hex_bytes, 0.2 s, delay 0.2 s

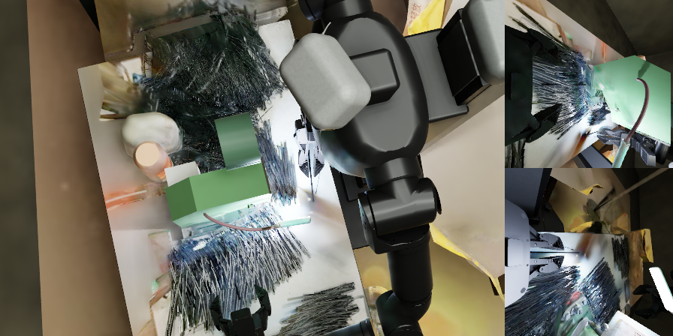R 165 1708 277, 7 67 -74, -100 0 -9, 12. L -43 1631 -38, -21 67 72, 96 1 28, 92. Camera 1739, 0 99 17, 100 0 0

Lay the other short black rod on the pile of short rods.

7A87FB83C800800800E13800800800800800800000
